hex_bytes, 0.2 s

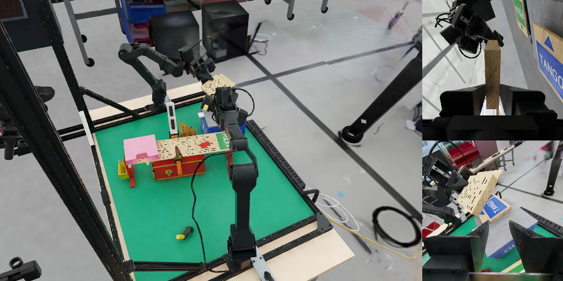R 55 812 992, 4 48 87, 92 33 -22, 35. L 5 787 1148, 61 -8 -79, 34 92 18, 20. Camera 1052, 0 71 70, 100 0 0

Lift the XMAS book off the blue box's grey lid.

8827145E2A9C78B7918C88AA7278C390A8C0AD5FFF
